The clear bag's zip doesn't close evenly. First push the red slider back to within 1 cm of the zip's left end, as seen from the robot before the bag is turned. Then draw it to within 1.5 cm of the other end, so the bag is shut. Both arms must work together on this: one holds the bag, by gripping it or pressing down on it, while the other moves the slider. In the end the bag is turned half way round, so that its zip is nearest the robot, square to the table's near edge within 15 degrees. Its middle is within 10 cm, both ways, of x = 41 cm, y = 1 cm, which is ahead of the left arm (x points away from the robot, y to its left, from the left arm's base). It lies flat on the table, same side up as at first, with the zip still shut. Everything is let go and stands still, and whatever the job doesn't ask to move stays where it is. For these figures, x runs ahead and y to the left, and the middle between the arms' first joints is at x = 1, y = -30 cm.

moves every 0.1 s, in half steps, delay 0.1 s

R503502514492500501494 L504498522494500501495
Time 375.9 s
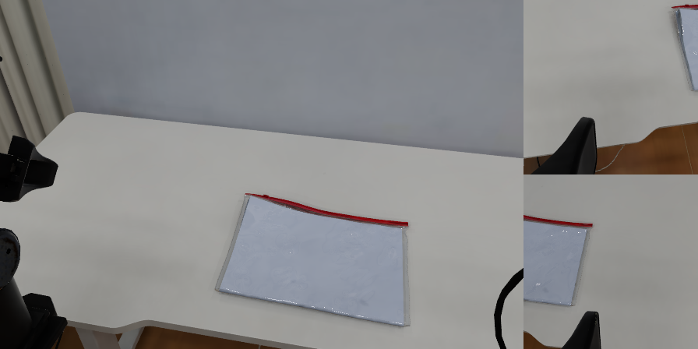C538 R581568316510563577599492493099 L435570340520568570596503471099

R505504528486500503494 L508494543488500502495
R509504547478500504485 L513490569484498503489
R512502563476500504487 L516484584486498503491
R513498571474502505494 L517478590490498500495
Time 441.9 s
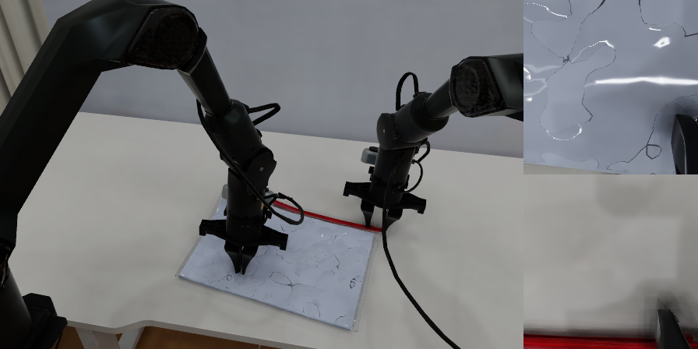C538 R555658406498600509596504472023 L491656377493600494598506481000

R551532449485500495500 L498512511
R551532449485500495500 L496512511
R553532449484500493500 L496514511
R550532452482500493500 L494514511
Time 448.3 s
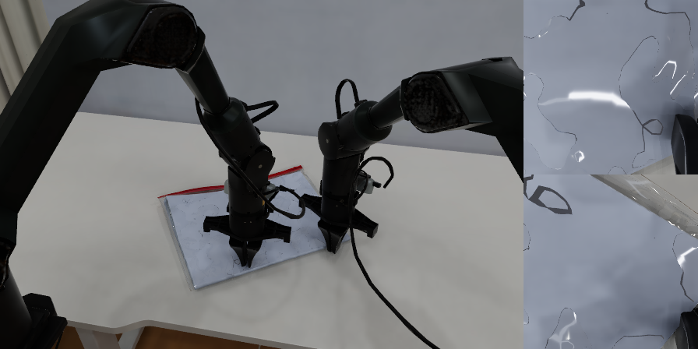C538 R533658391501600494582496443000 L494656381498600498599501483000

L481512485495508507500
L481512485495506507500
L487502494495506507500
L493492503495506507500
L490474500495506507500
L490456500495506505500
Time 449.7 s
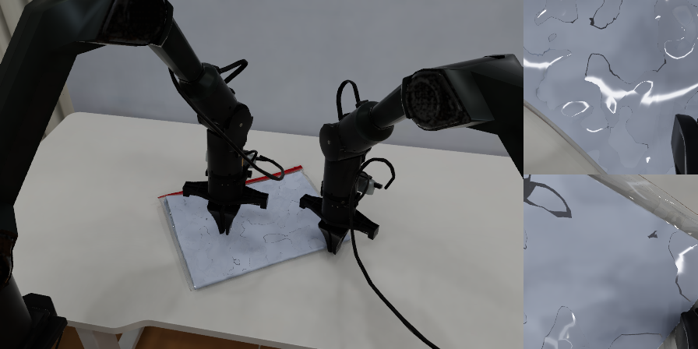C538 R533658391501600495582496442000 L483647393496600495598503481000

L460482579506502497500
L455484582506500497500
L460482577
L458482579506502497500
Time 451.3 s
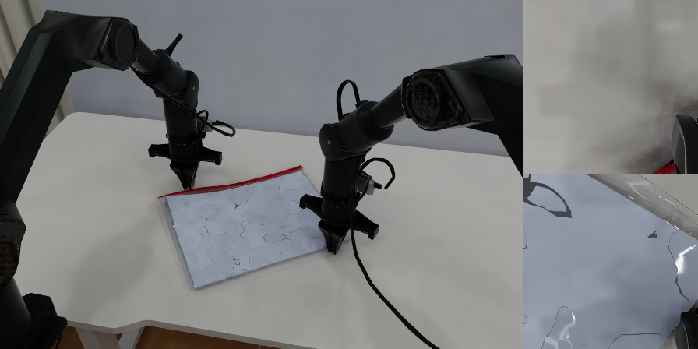C538 R533658391501600495582496442000 L462653429499600499598500481000

L493496518506500499500
L494498520506500499500
L494498520506500499500
L494498523508500499500
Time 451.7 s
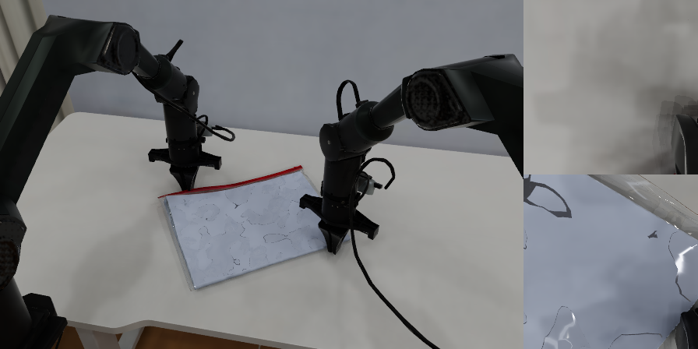C538 R533658391501600495582496442000 L462656428499600497598500481000

L497492525508500499500
L497486525508500499500
L496482523508500499500
L496480523508500499500
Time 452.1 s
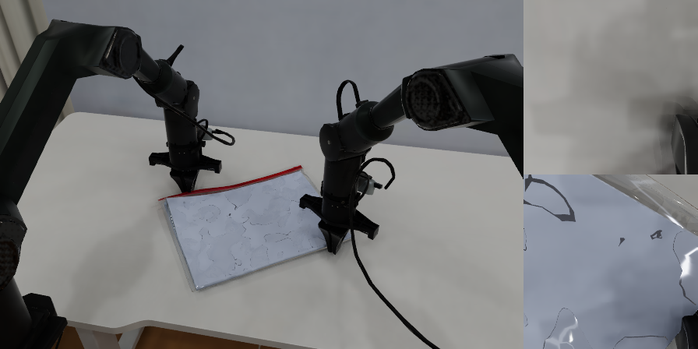C538 R533658391501600495582496442000 L462658428499600497598500481000

L496480523508500499500
L496480523508500499500
L496480521508502499500
L494480523508502499500
L496482519506500499500
L496482519506500499500
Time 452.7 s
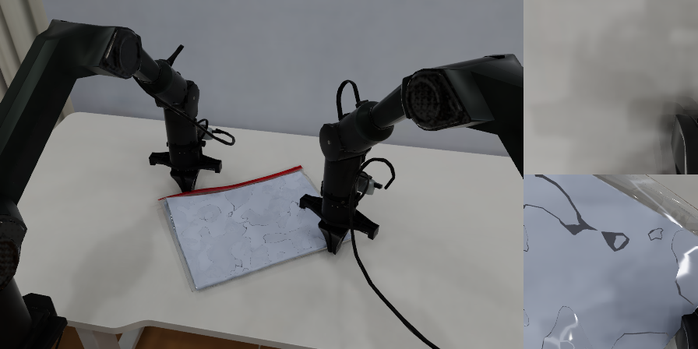C538 R533658391501600495582496442000 L462658428499600498598500481000

L497482519506500499500
L497480519506500499500
L497480519506500499500
L497482519506500499500
L497482519506500499500
L496482519506500499500
L495482517506500499500
L497482517506500499500
L497482517506500499500
L497482517506500499500
L497482517
L497482517
L497482517
L499484515
L498488511
L500490508
L500492508
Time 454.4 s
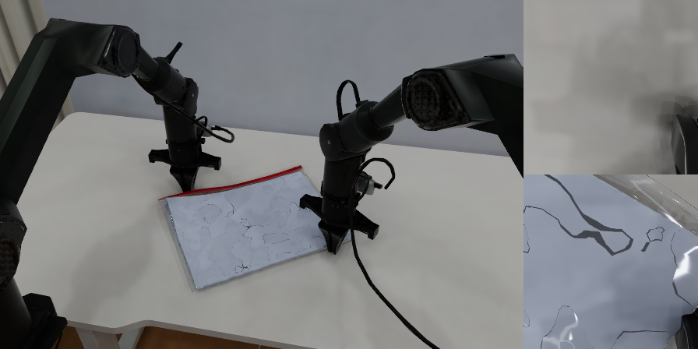C538 R533658391501600495582496442000 L462656429500600499598500481000

L499492506
R501496504504498501500 L499494484500502502500
R500490508509498502500 L499496462498502502500
R497490519509494502500 L482498450496500503500
R494490532506492501500 L472498450496500503500
R487490547507490503500 L462498448494500503500
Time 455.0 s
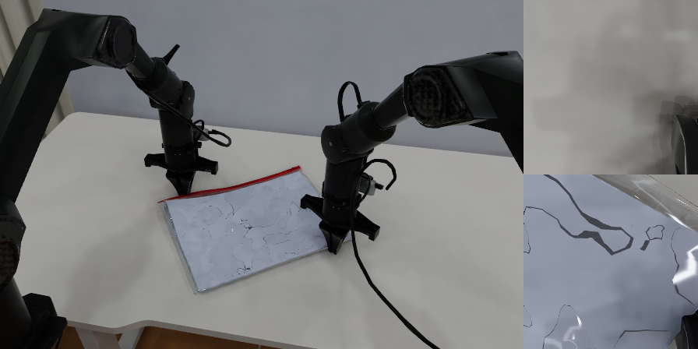C538 R534658391500600497582498443000 L460656424499600498598500481000

R481488559509488502500 L454498442494502503500
R475488562509486504500 L452500438493502503500
R471488563509486504500 L453500436493502503500
R467486561513486506500 L457500435490502502500
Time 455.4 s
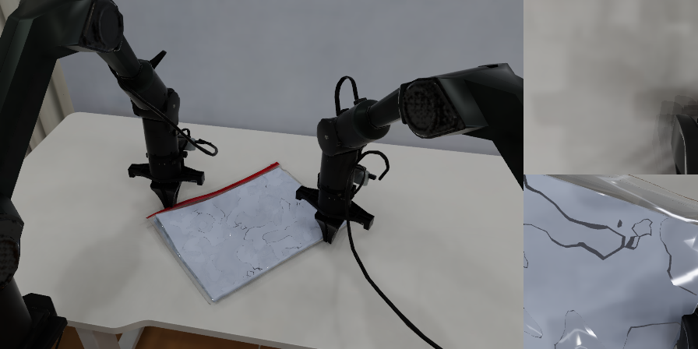C538 R531658399499600500584501446000 L453656414499600494598500482000

R465486560518486507500 L461500434490504502500
R460486558520486506500 L465498433490504502500
R455484562522486508500 L469498433490502502500
R449484565526486509500 L475498432490502502500
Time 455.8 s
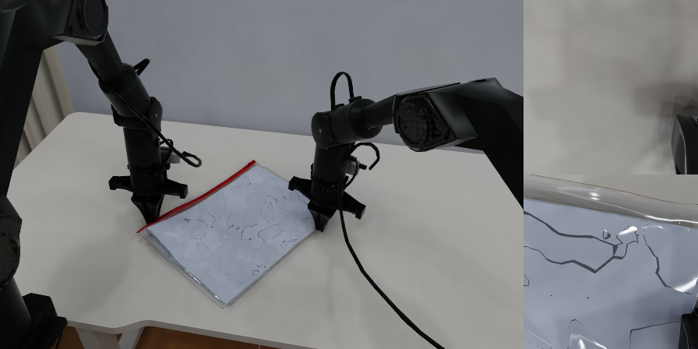C538 R528658406497600506587505451000 L447656404498599489598500482000

R441482564527484511500 L477500433490502502500
R436482561531484512500 L481500434491502504500
R437482555531484512500 L487500441493502503500
R445482545527488511500 L489498455494502501500
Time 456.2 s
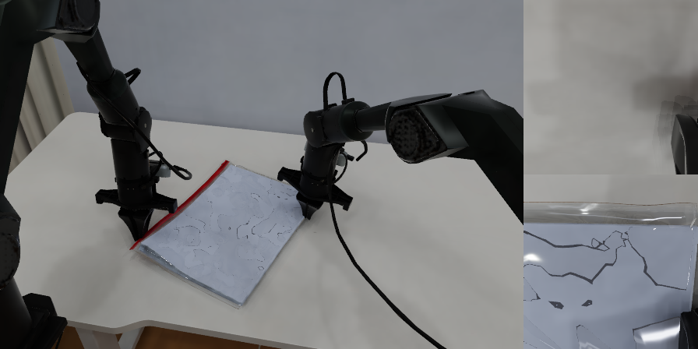C538 R522658414492598517589515457000 L444655393497599484598500481000

R451482540522490510500 L491498465
R456482535520490508500 L494498469496502501500
R457482533520490506500 L494498471
R461482528518490507500 L495498474
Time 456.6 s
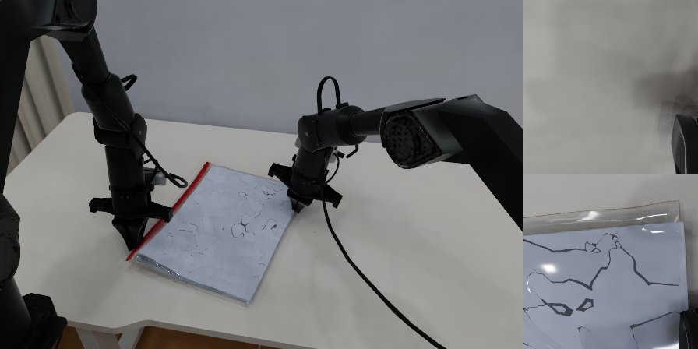C538 R517658419487596526589522461000 L443655388496598482598500481000

R464482525515492505500 L496498480496502503500
R466482523515492505500 L499500482
R466482523515492505500 L498500480
R464482523516492507500 L498500478
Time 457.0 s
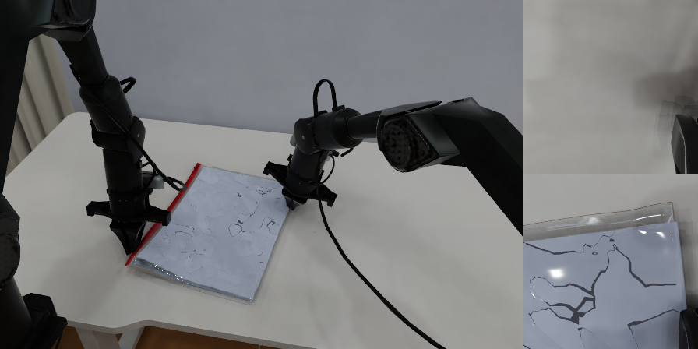C538 R515658421485594530590526464000 L442655385496598481598500482000

R467482521513494506500 L499498482
R473482517511494504500 L500498488
R476482515509494502500 L500498492
R478482512507496503500 L501498494
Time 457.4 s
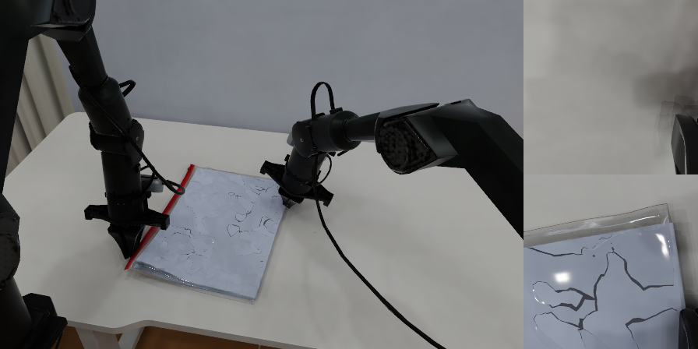C538 R513658422484593533590528466000 L442655383496598480598500482000

R478482512507496503500 L501498494
R480484512507496503500 L501498494
R480484512507496503500 L499498494
R480482512507496503500
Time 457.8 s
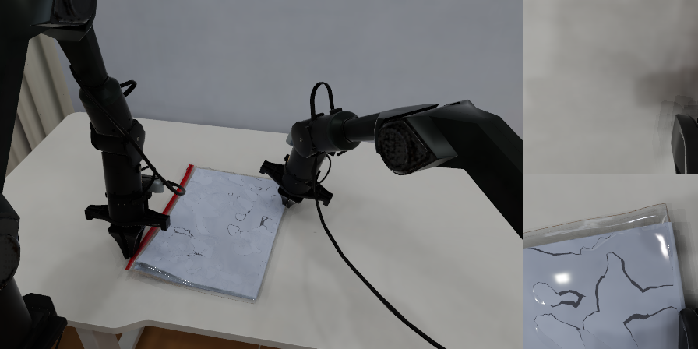C538 R513658422484593533590528466000 L442655383496598481598501481000

R480482510507496503500
R480482510507496503500
R480484512507496503500
R480484512507496503500
R480482512507496503500
R482484512507496503500
R482484512507496503500
R482482512507496503500
R480484510507496503500
R480484512507496503500
R482484512507496503500
R481482510507496503500
R480482512507496503500
R481484510507496503500
R481484510507496503500
R481484510507496503500
R481484510505496503500
R481484510505496503500
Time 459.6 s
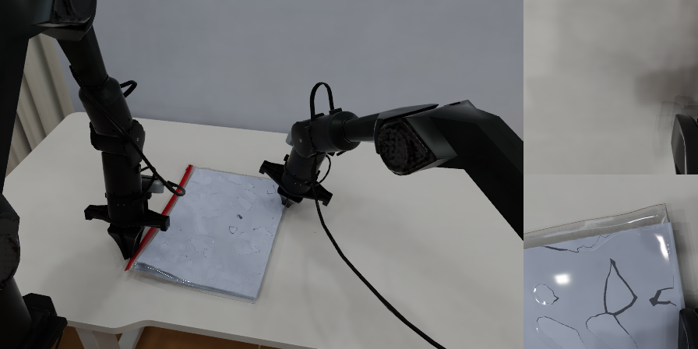C538 R512658422483593534590528466000 L442655383495598481598501480000

R495476497507496503500 L487488505
R509466484507496503500 L473474509
R502442459502494502500 L479442520
R488418445502492500500 L489416527
R466424441500490498500 L511434545502502498500
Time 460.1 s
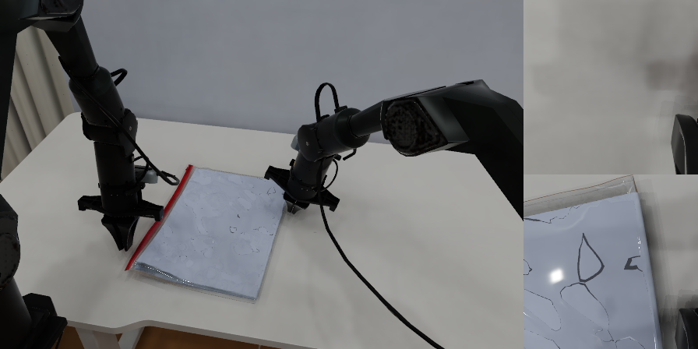C538 R516656415484594531591526467000 L440649385496598482598501482000

R448440441500488498500 L526462560507502497500
R444462439497486496500 L535484567511500496500
R446474433493486495500 L541494567513500493500
R450478430491486494500 L543502567511498494500
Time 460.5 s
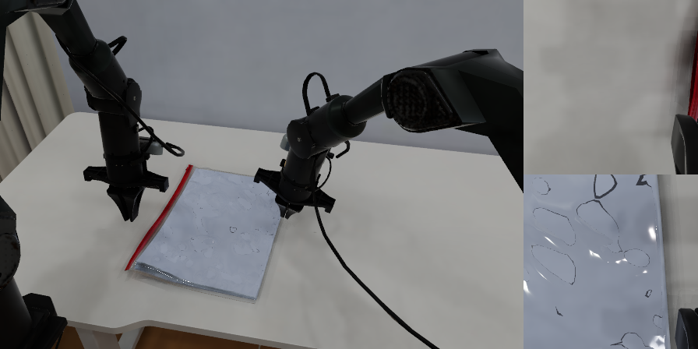C538 R510650404485595527593523471000 L443642396496599488598501479000

R452478432491488494500 L542508561509498494500
R452476430491488494500 L543510563509498494500
R452476430491488494500 L543508563511496494500
R452476430491488494500 L541508564511496494500
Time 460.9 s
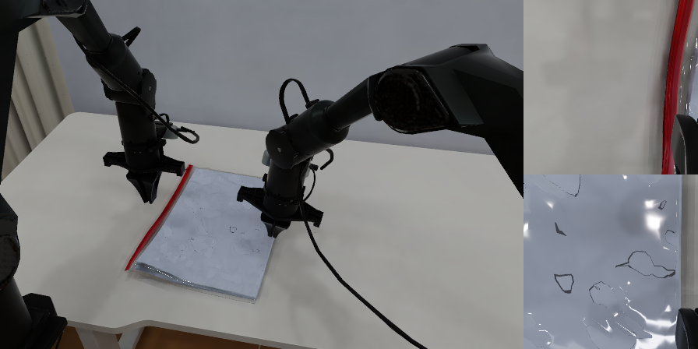C538 R504649391489598519596516476000 L449642408499600497598500479000

R450476430491488494500 L543508565511496494500
R450478428491488494500 L544508569511498494500
R452478428491488494500 L543510567511498494500
R453478425491488494500 L543510565511498494500
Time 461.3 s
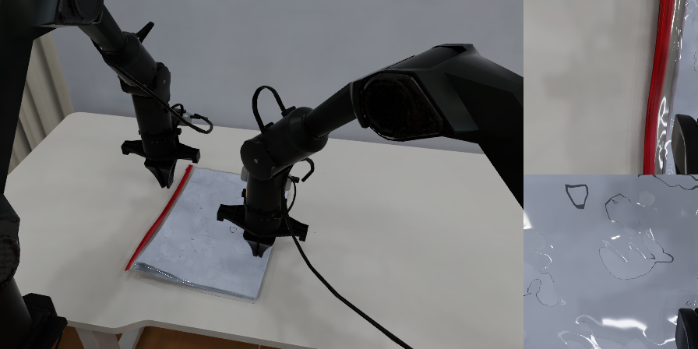C538 R498649379492599512598510481000 L455643419502600505598500479000

R453478423489488494500 L543510565511496494500
R453480425489490494500 L543508563511496494500
R452492432489490496500 L545508567511498494500
R448506439491492498500 L546508571511498494500
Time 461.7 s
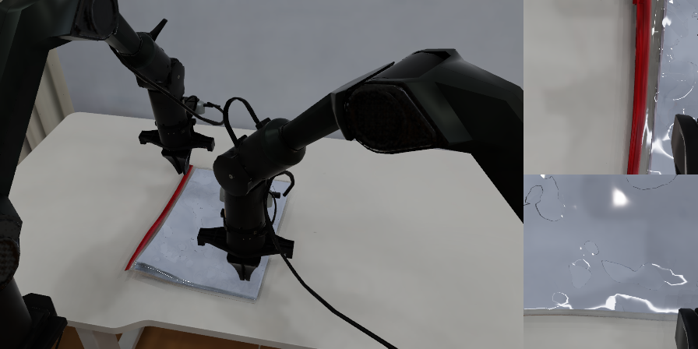C538 R493648366498600505599503488000 L461643431504599514598499480000

R450512451494492499500 L541510564511498496500
R462524471496496501500 L541510564511498496500
R471530489 L544510569511500496500
R476528503 L539508564511500496500
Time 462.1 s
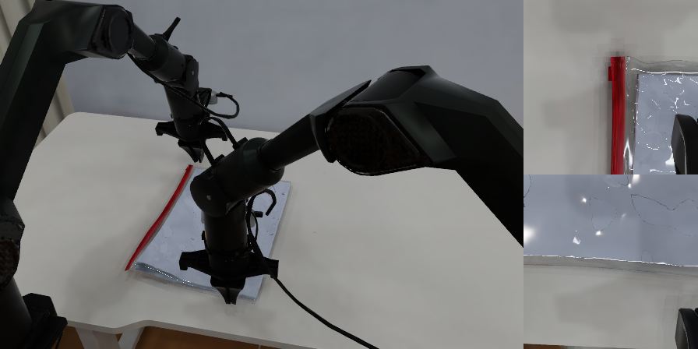C538 R488652358500600500600500491000 L468644443507597521598497481000

R479514506 L532520553509500496500
R479500508 L526530540506500497500
R477490508501500506500 L522536530504500499500
R478488510503500507500 L519534523
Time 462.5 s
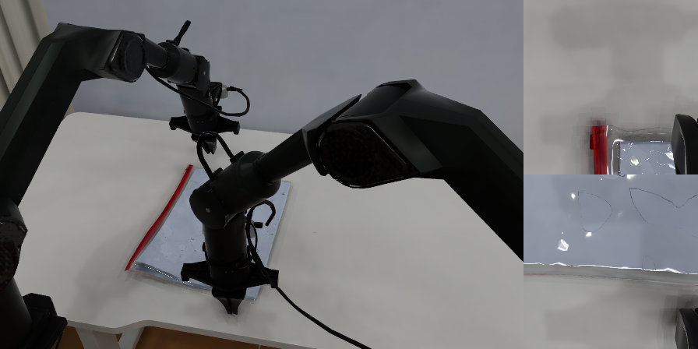C538 R489657358502600499600498491000 L472647452509596528598496481000

R477488508503500506500 L515522513
R479490508503500506500 L509520504
R481488508 L504522499
R481490508 L504524497
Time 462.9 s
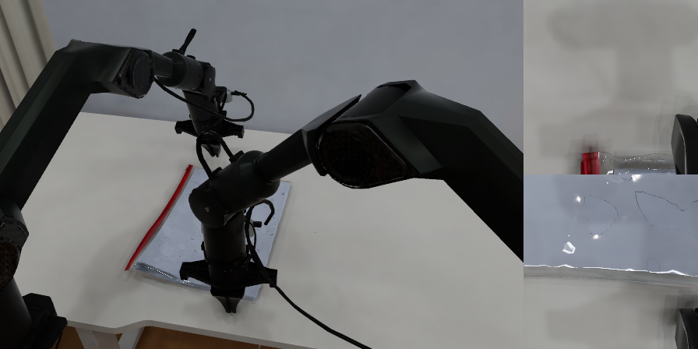C538 R488657358501600500600499491000 L474650454509596528598496481000

R481490506 L504524497
R481488506 L504522501
R481488508 L504522501
R481490506 L505518503500502500500
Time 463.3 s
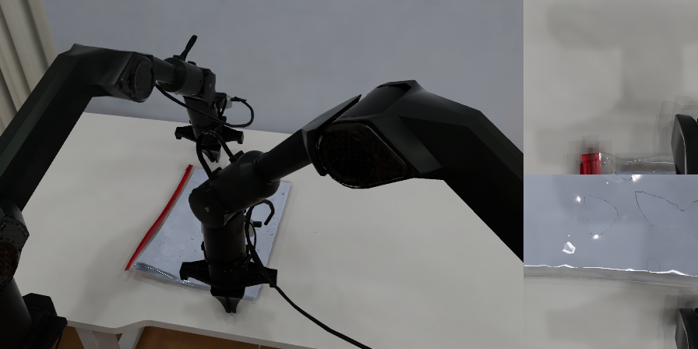C538 R488657358501600500600499491000 L474653453509596527598497481000

R481490506 L505512503
R481490508 L505508503
R481488508 L504506501
R481490506 L504506499
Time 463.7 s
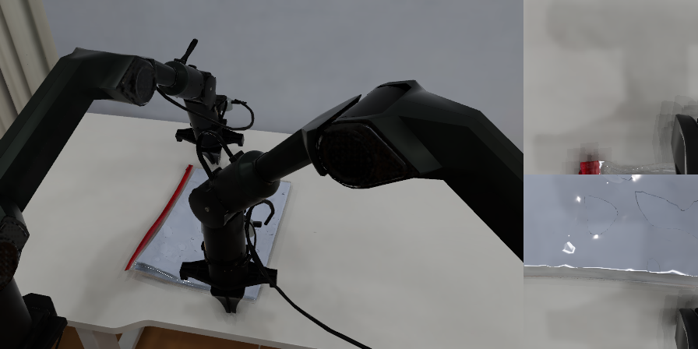C538 R488657358501600500600499491000 L474655454509596527598497481000

R481490506 L504506499
R481490506 L504506499
R481490506 L502506500
R481488506 L502506498
R483490505 L502506498
R486492503 L504506497
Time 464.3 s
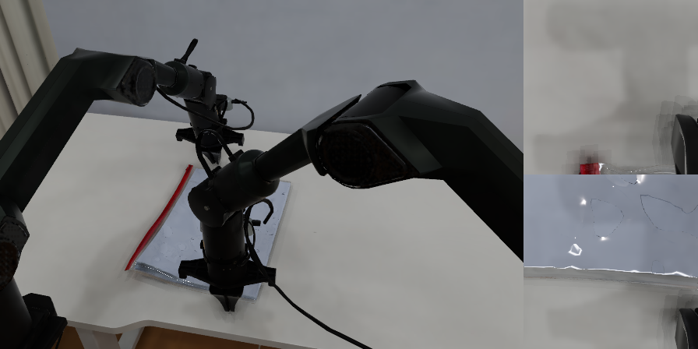C538 R488656359500600500600500491000 L474655454509596527598496481000

R488494502 L502506498
R488494502 L502506498
R488494502 L502506498
R490494502 L502506498
R490494502 L504506497
R492496500 L502506498
R492496500 L502504500
R492494500
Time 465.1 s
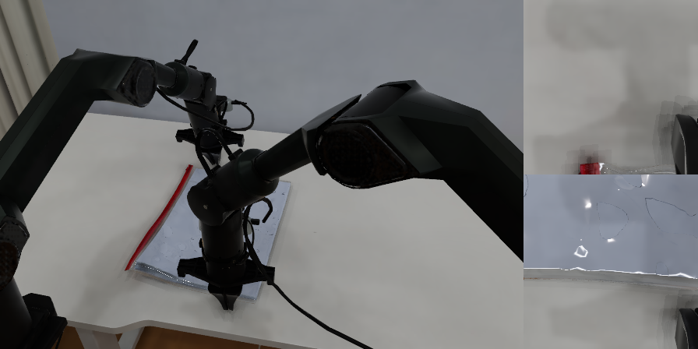C538 R487656359500600500600500491000 L474655454509596527598497481000

R492494500
R492496500
R492496500
R492494500
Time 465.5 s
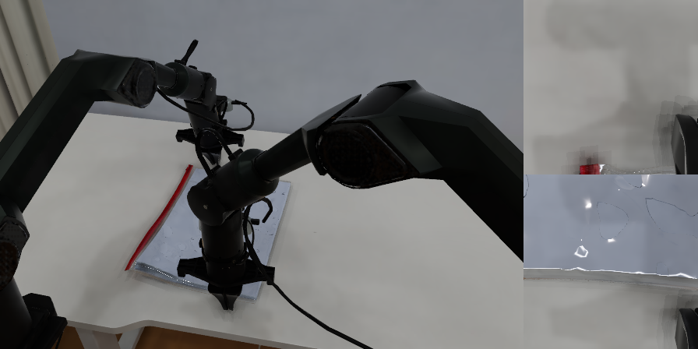C538 R487656359500600500600500491000 L474655454509596527598497481000

R492494500
R492496500
R492496500
R502504502498502500500 L501506494498500500500
R513512504495504497500 L502510487494500501500
R521512512497504496500 L490512478489500504500
R526508519 L476512470485498505500
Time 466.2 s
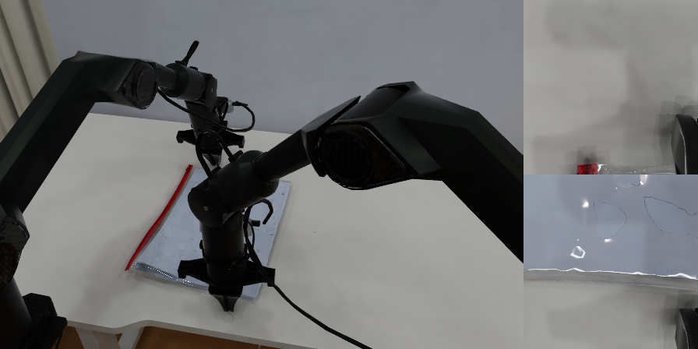C538 R488657359500600500600500491000 L474656453508596525598497480000

R529500523500504498500 L452508474485498507500
R532498520 L433506478485498507500
R537498522498502498500 L414502478485498507500
R538494527 L403502474483498507500
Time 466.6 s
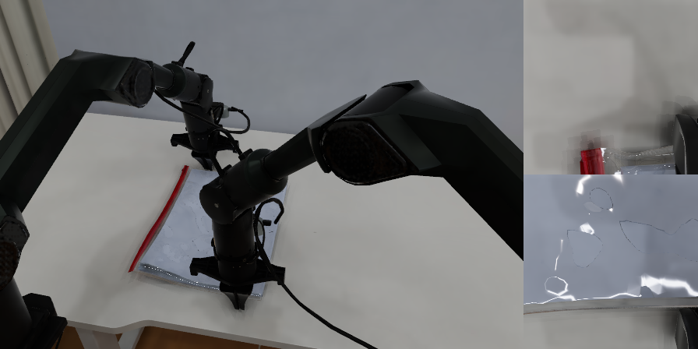C538 R492658361502600498599498487000 L469657450505598519598499479000

R529494525 L424502476485498505500
R530494527500500500500 L427504469485498505500
R528494531500502502500 L422504464482496503500
R526494528 L436502465484498503500
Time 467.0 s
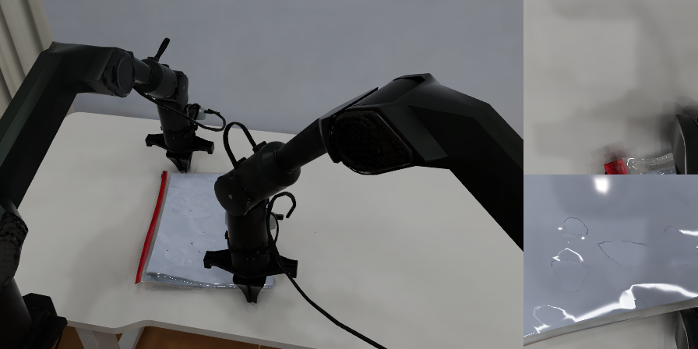C538 R497658365503600497599497486000 L456657447502599513598501480000

R527494536 L433504460484498503500
R526494542502502502500 L426504453482498503500
R519492537 L437504457486498501500
R516492542 L436504453488498500500
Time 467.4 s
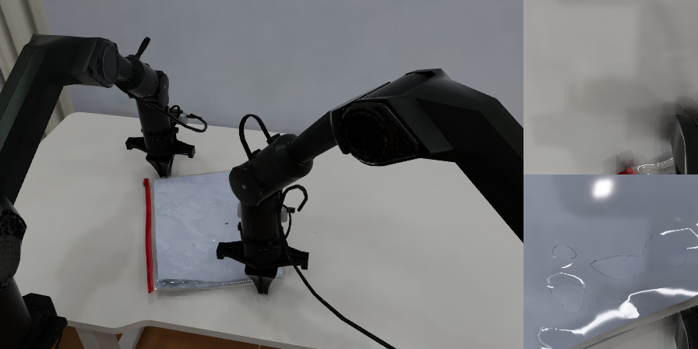C538 R502658369502600497599497484000 L446658442500600506598502479000

R513492548505500503500 L433504448490498500500
R511494545 L447504455492498500500
R510494551505500503500 L446504453494498499500
R509494557505500503500 L441502446494496499500
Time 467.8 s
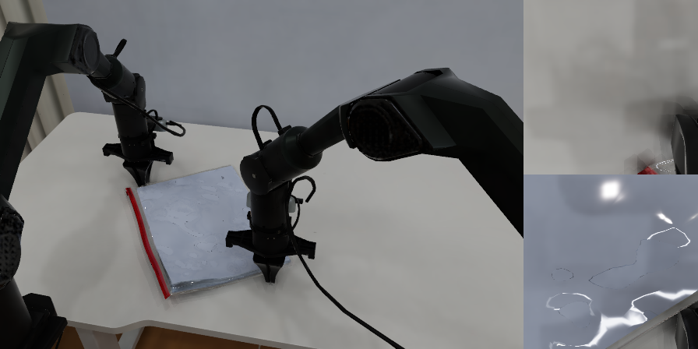C538 R504658375501600498598498482000 L435658435499600501598501479000

R505492548 L453502454496498499500
R502490555505500503500 L451502448494498499500
R501492559505500503500 L448502443494498499500
R499492547 L458502449494498499500
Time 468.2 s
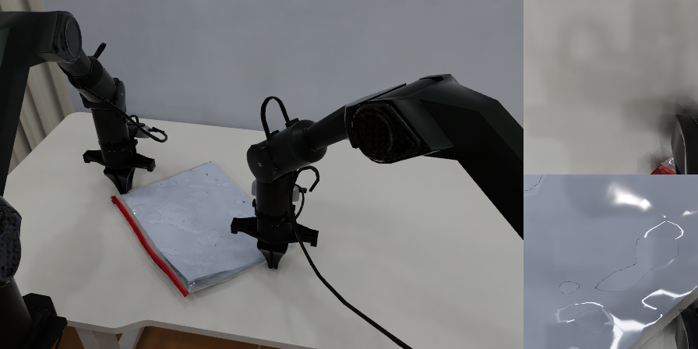C538 R505658383500600500598500481000 L427658428499600499598501479000

R496490554507500507500 L459502445493498497500
R494490562512500508500 L455502437493496497500
R493492550510500508500 L466500448495496497500
R488490555514500510500 L464500442493496497500
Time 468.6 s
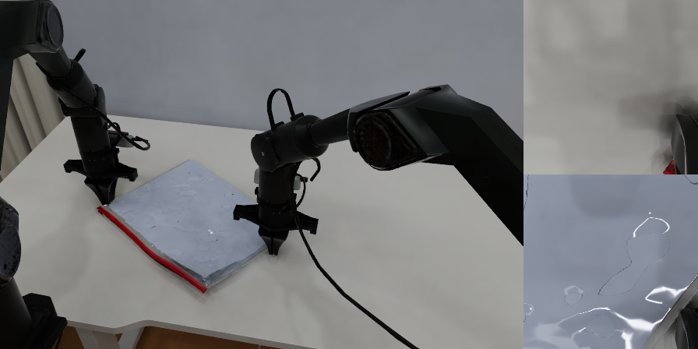C538 R506658391498600503598503479000 L421658420499600495598500479000

R484490564516500511500 L463500436493498497500
R474488578523502516500 L459500424491498498500
R471486583528502517500 L460500420491496498500
R475486562521500514500 L475500444493496497500
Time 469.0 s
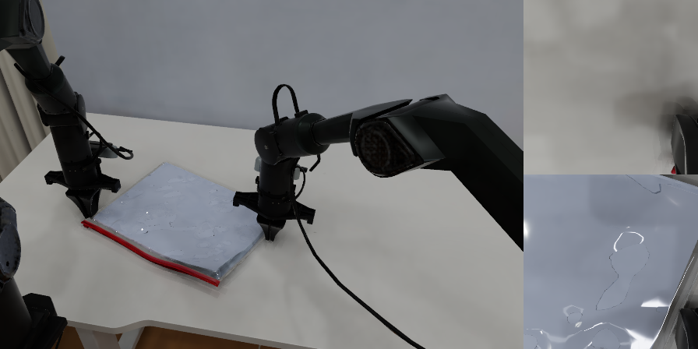C538 R503658400492599511597510478000 L415658410500600491598498479000

R474486556521500514500 L482498450495496497500
R475488552523500514500 L485498454495498497500
R476490547521500514500 L487498454
R476490543521500512500 L488498459496496499500
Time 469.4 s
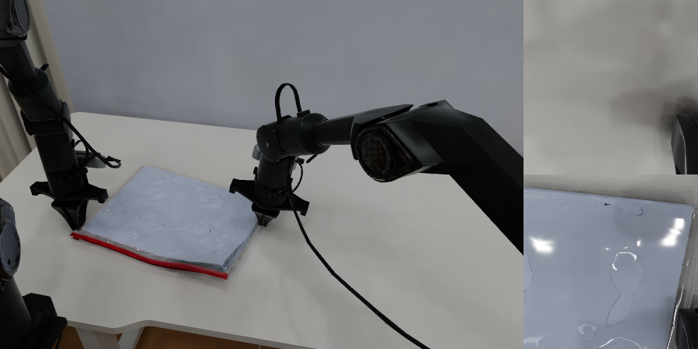C538 R500657408485596522596520478000 L412658402502599488598496479000

R479492539518500511500 L491498465
R482492534516500509500 L494498471
R483494530514500508500 L495498472498498498500
R488494521509500506500 L496498480
